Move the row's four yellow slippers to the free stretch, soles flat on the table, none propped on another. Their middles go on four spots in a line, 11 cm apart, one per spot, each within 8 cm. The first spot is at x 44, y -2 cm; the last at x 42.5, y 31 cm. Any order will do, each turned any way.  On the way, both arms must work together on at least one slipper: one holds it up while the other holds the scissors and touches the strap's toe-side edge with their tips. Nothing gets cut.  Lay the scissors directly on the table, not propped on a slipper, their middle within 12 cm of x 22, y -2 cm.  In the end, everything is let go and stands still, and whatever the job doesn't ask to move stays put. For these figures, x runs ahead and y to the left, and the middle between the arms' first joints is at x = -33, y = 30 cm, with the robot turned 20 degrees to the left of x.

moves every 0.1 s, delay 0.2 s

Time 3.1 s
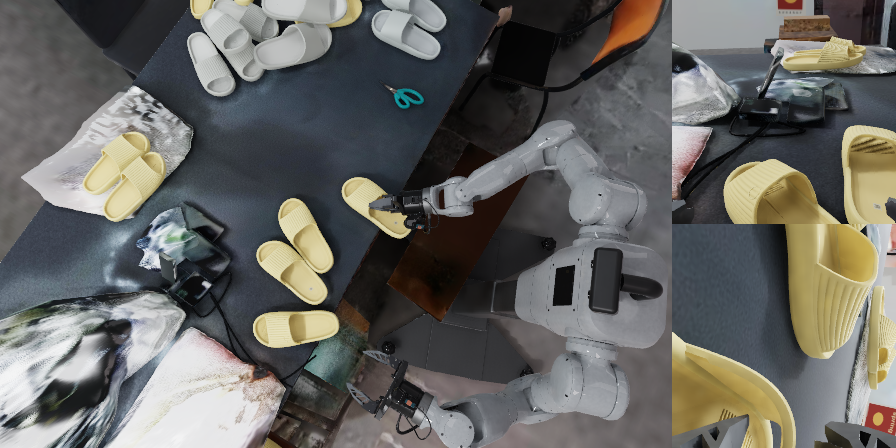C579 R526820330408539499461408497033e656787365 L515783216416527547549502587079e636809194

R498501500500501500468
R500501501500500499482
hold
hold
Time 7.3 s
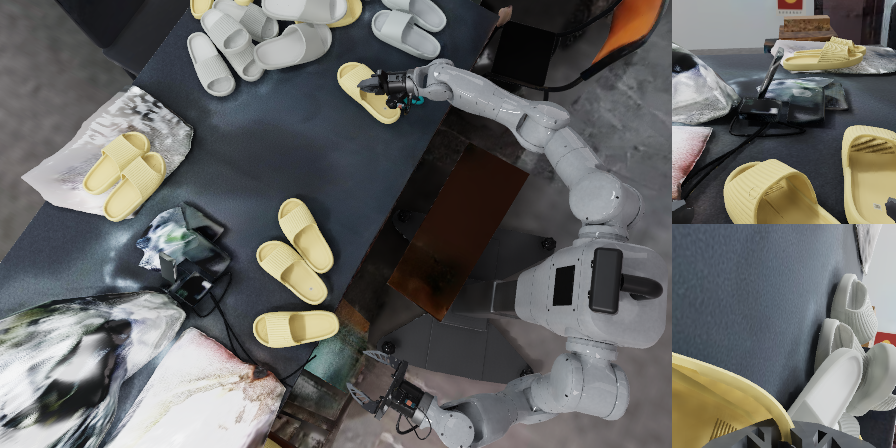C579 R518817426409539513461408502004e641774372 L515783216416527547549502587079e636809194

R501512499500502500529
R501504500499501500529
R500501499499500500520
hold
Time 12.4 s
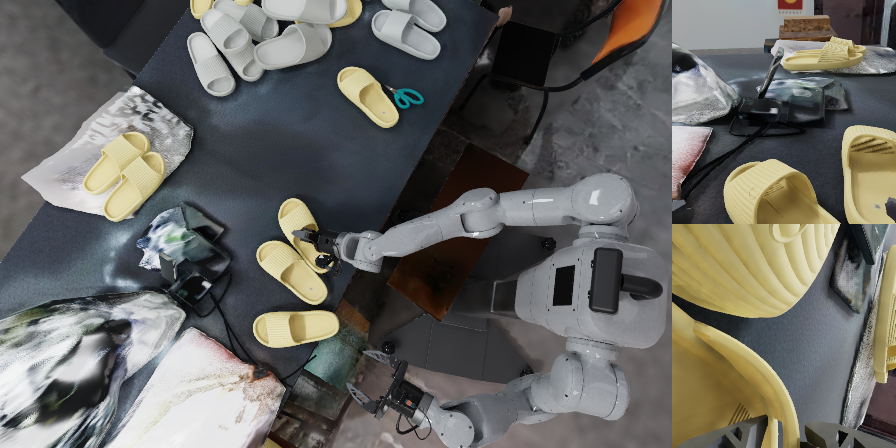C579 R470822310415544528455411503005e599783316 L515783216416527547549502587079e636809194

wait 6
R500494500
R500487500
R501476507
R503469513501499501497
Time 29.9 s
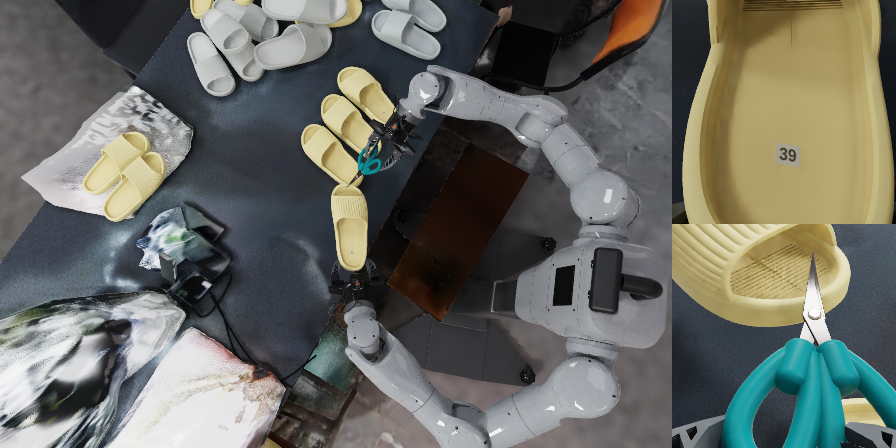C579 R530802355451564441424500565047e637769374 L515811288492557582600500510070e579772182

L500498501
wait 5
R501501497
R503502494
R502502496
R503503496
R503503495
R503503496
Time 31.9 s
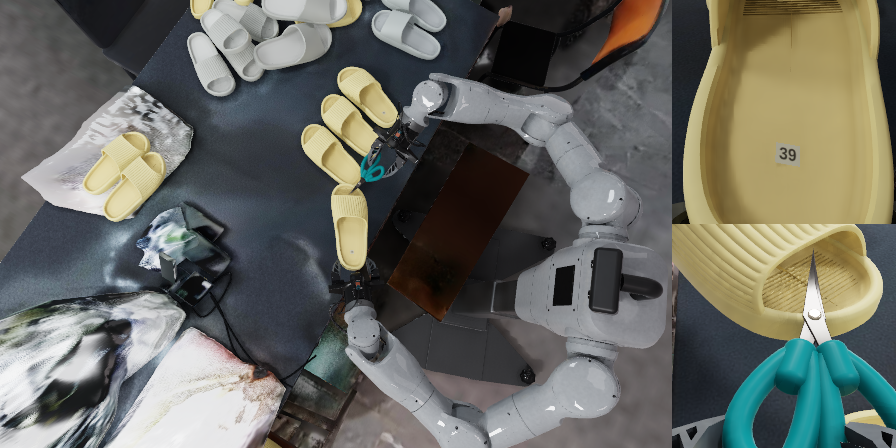C579 R532803350451564441424500564047e640769375 L514811288492557582600500510070e579772182

R500498498
R500498499
R500497499
R500497500
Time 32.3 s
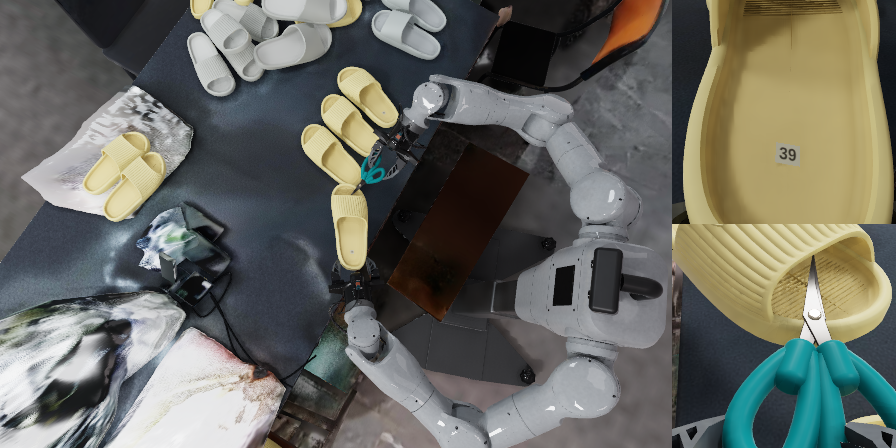C579 R532802349451564441424501564047e641769375 L514811288492557582600500510070e579772182

R499498500
R499498500
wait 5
R499500506
R498500513
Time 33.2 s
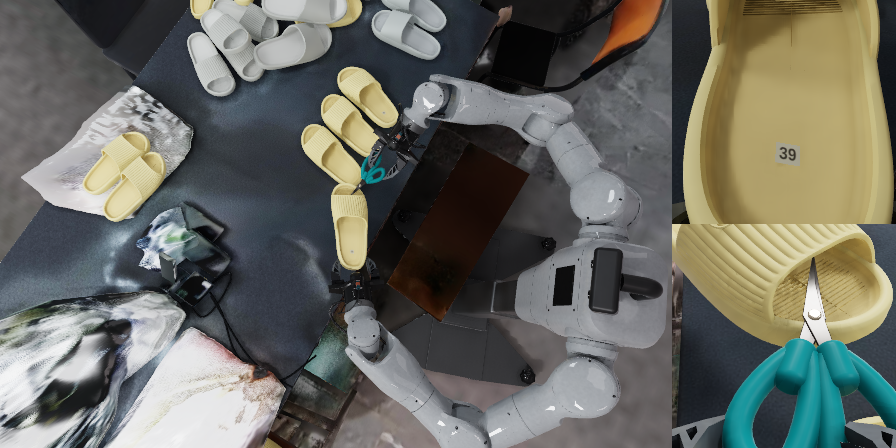C579 R532802349451564441424500565047e640768376 L514811288492557582600500510070e579772182

R502504528500501501490
R507507538500502501490
R525516544499508500490 L496502505500497500490
R540524542499511500490 L493503511501494501490
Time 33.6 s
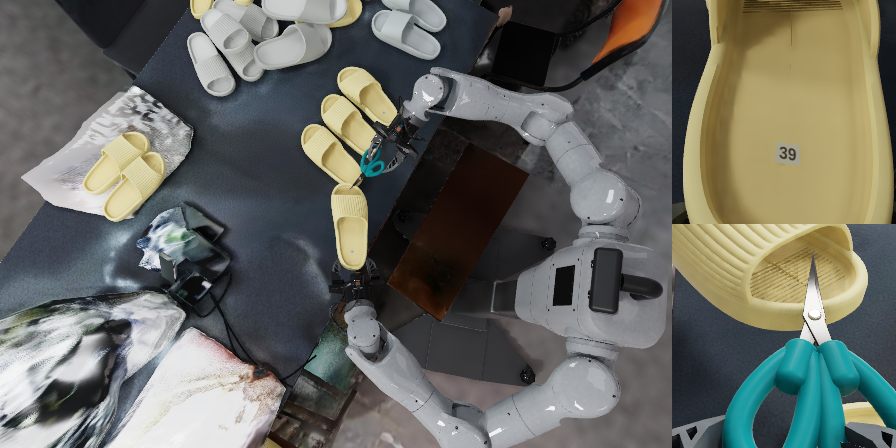C579 R534802360448563442425499567047e646766377 L514811288491557581599500511070e579773183

R551533543500512499490 L488504525501488500490
R553535542499512499490 L483506536501483500490
R555536543500512498490 L479507550502478501490
R551534538500510497490 L475510555502474500490
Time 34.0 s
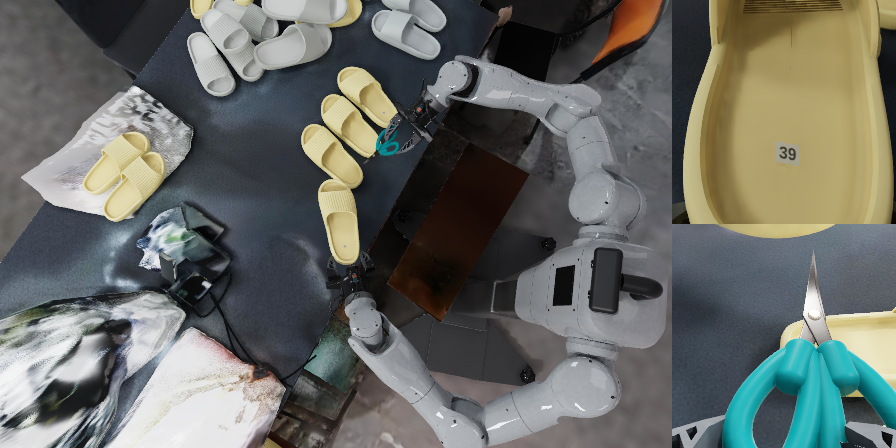C579 R548809376437559449436498577047e659759380 L508813296476557579596501528070e579776189

R538528524500507496490 L489506536502486499490
R538532525500507496490 L489510533502487499490
R544535531500509498490 L475517539501478501490
R537533528498510500490 L494528544502486499490e513516556
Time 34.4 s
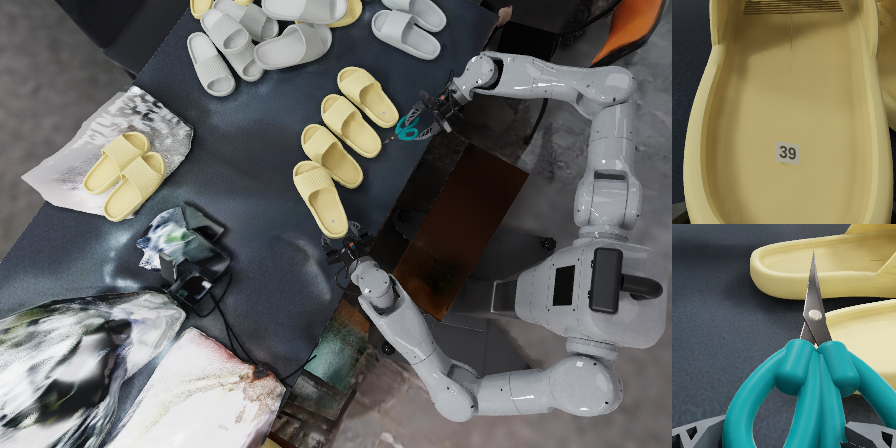C579 R563818388432559457445498584047e670748381 L497816312453555569583503555069e580785207

R523528517498507500490 L502535529501494499490
R511526508 L501539512500497499490
R505527503 L504535510
R501522501 L503527504
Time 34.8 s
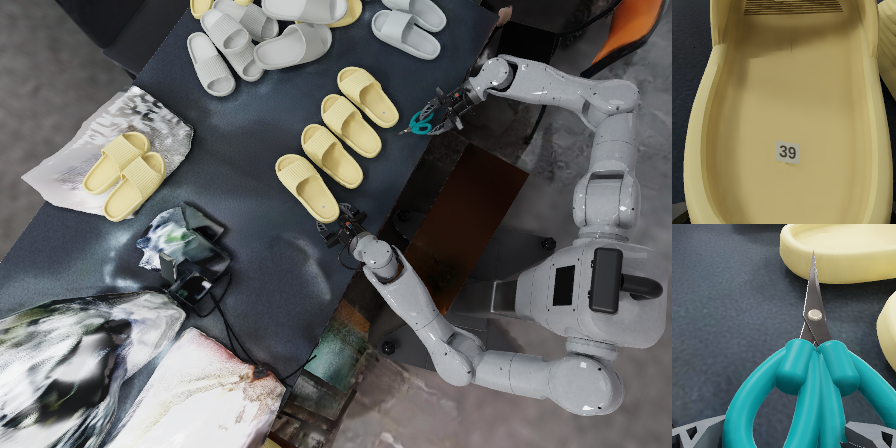C579 R574831396428559463454500589047e676757378 L496828326444554563576501566069e583788223

R500518501 L502520502
R500509500500500501514 L500510501500500500514
R500503499500500501507 L501504500500500499510
R501501500500500500505 L501500501500500500508
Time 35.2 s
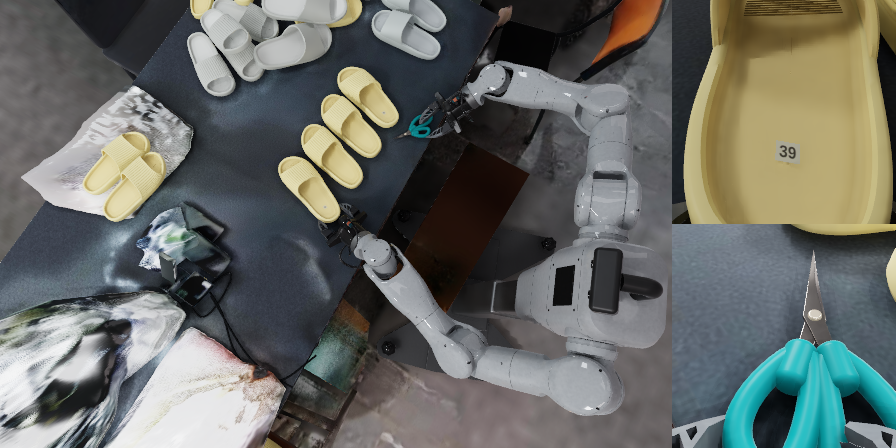C579 R574837397428558463455500589047e674760378 L496836327444555563575501566070e584789226

R501502500
R502502500
R502502499
R502503499
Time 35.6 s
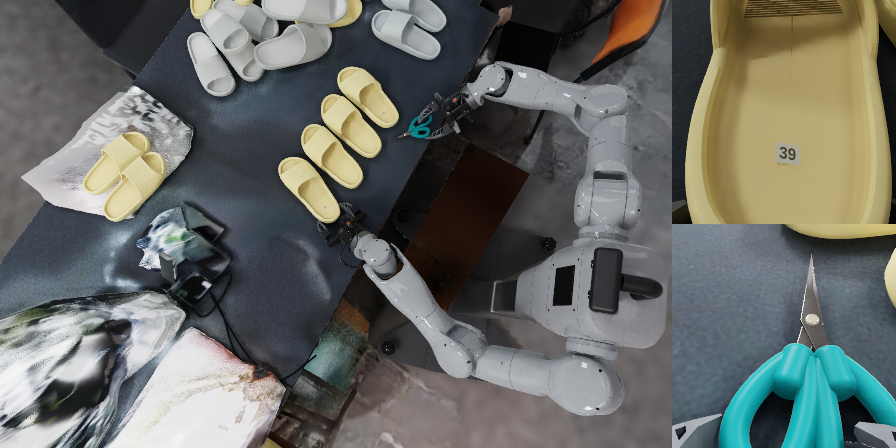C579 R573837397427558463455500589054e674761378 L497836327444555563575501566078e584789226

R502502499
R502502500
R502502500
R502502500
R502503499
R502503499
R502502499
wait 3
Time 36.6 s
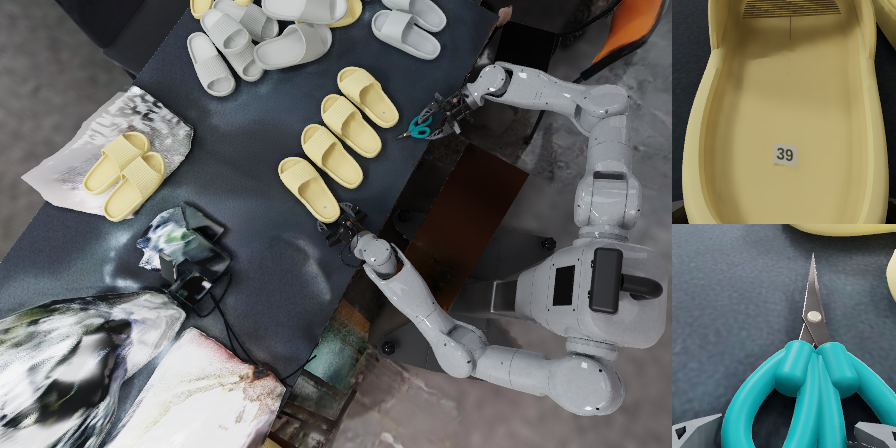C579 R574838397427558463455500589054e675760378 L497836327444555563575501566078e585789226

R502496500 L503497496
R502490501 L507494492
R505477503 L514487481
R509468504 L520480473
R514467506 L520471475
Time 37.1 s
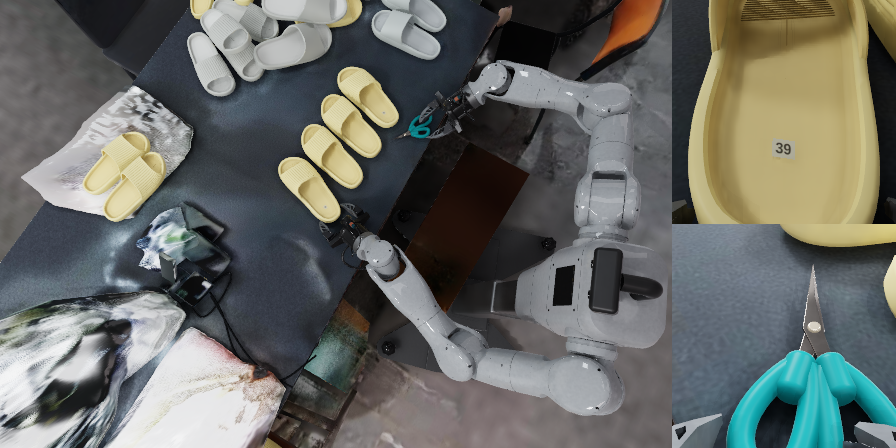C579 R574832397427557463455500589054e677758378 L500834324444555562575502566078e586791221

R517468507 L518466480
R513476506 L511472488
R507484504 L505482492
R504494502 L502493495
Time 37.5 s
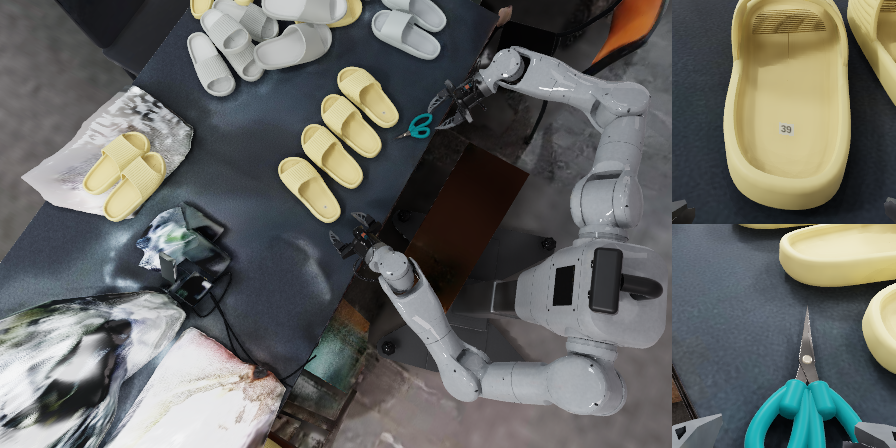C579 R579819400427558463455500589054e683755376 L508821316444554563576501566078e589795211

R502499501 L499498497
R502501500 L499501497
L499501497
L499501498
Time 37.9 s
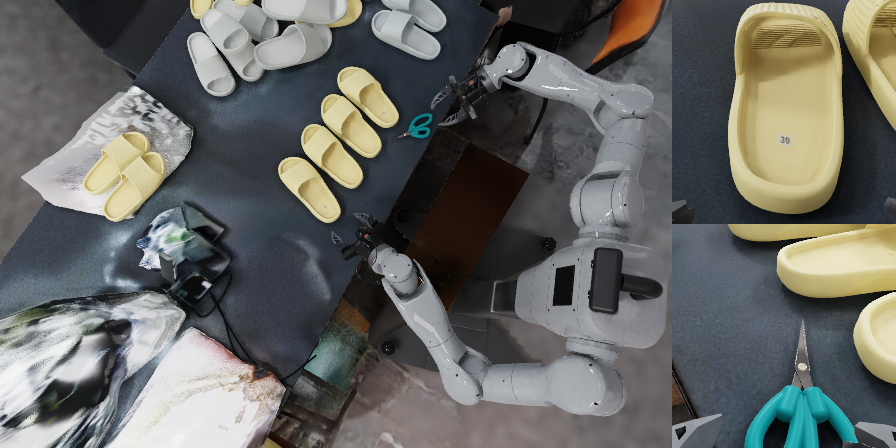C579 R580817400427558463455500589054e684756376 L508820315444554563576501565078e589795210

L499501498
L499501498
L499501498
L499501498
L499501498
L499501498
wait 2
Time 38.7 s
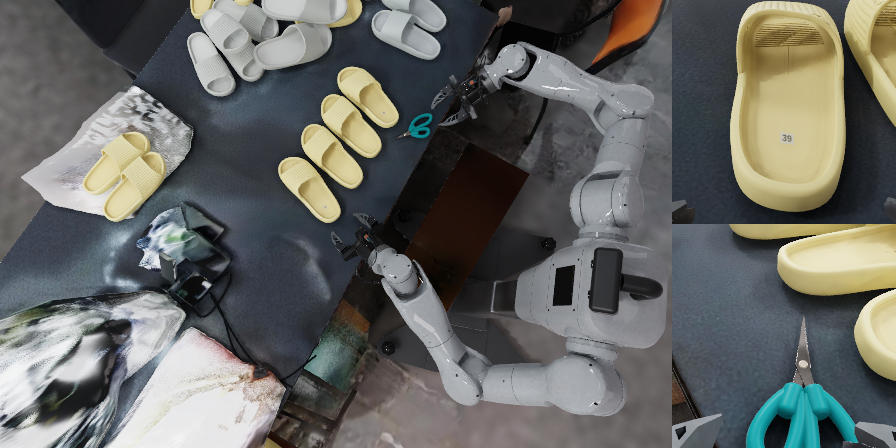C579 R580818400427558463455500589054e684756375 L508820315444554563575501566078e589795209

hold
hold
hold
hold
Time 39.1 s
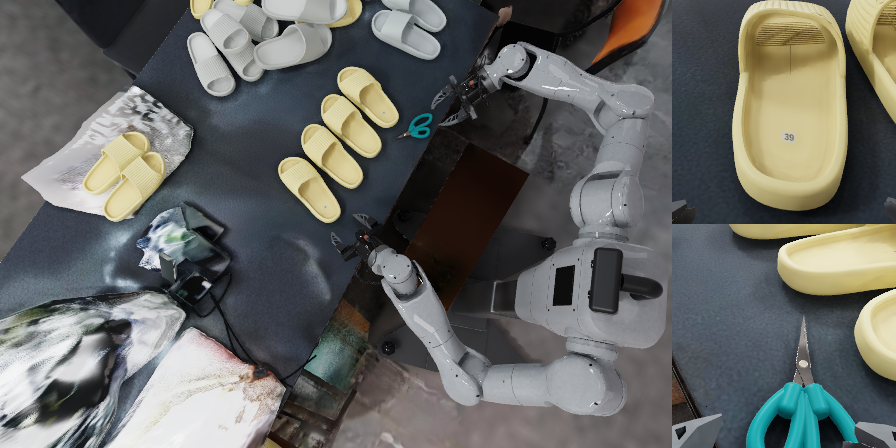C579 R580818400427558463455500589054e684756375 L508820315444554563575501566078e589795209

hold
hold
hold
hold
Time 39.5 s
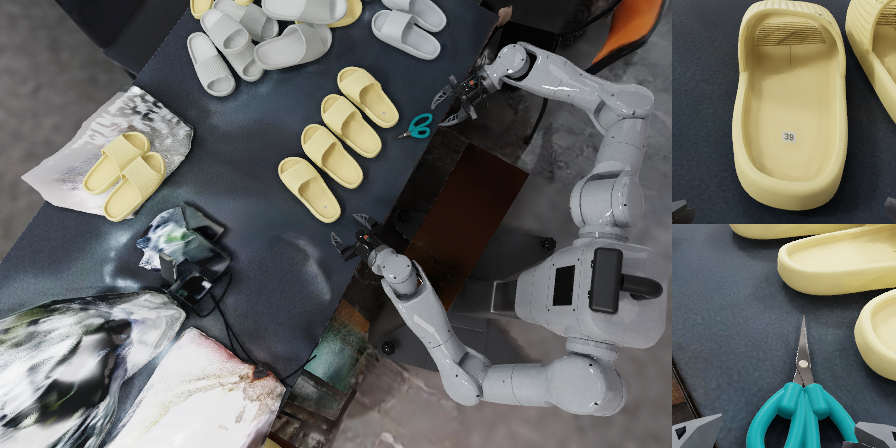C579 R580818400427558463455500589054e684756375 L508820315444554563575501566078e589795209

hold
hold
hold
hold
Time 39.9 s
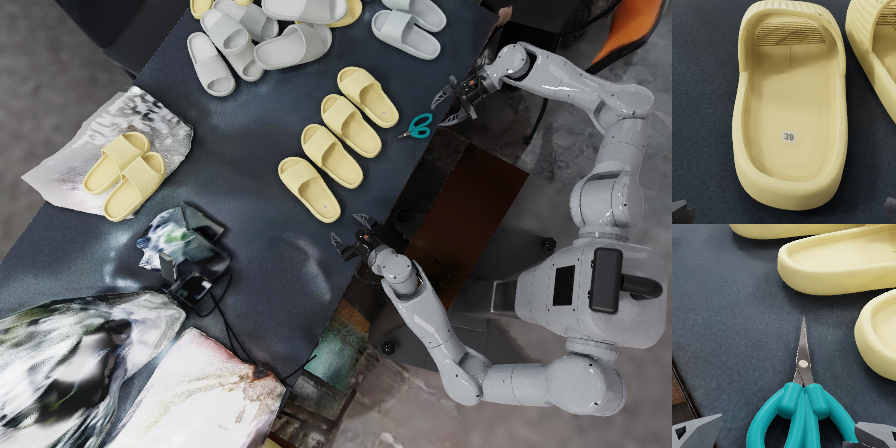C579 R580818400427558463455500589054e684756375 L508820315444554563575501566078e589795209

done
